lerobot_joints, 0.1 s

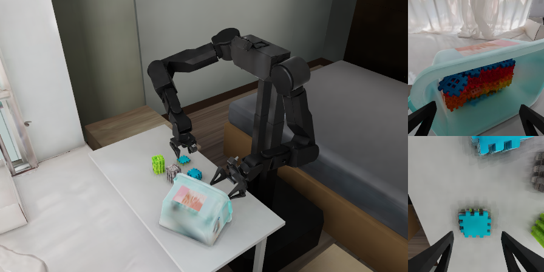R joints -67 25 105 -94 -62 13 69, 355 -70 57, -3 -2 -100, 100 -1 -3, 62. L joints -9 -13 10 111 14 -5 -32, 414 296 139, 94 -1 -33, -2 -100 -2, 99. Camera 1037 1097 1081, -47 -68 -56, -83 56 0
{"right_j1.pos": -67.2, "right_j2.pos": 24.7, "right_j3.pos": 105.2, "right_j4.pos": -94.0, "right_j5.pos": -62.3, "right_j6.pos": 12.8, "right_j7.pos": 69.1, "right_grip.pos": 62, "left_j1.pos": -9.3, "left_j2.pos": -12.8, "left_j3.pos": 9.8, "left_j4.pos": 110.6, "left_j5.pos": 14.5, "left_j6.pos": -5.0, "left_j7.pos": -32.5, "left_grip.pos": 99}

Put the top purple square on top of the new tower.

{"right_j1.pos": -71.0, "right_j2.pos": 16.4, "right_j3.pos": 102.4, "right_j4.pos": -89.3, "right_j5.pos": -66.5, "right_j6.pos": 14.7, "right_j7.pos": 71.7, "right_grip.pos": 63, "left_j1.pos": -9.3, "left_j2.pos": -12.8, "left_j3.pos": 9.8, "left_j4.pos": 110.6, "left_j5.pos": 14.5, "left_j6.pos": -5.0, "left_j7.pos": -32.5, "left_grip.pos": 99}
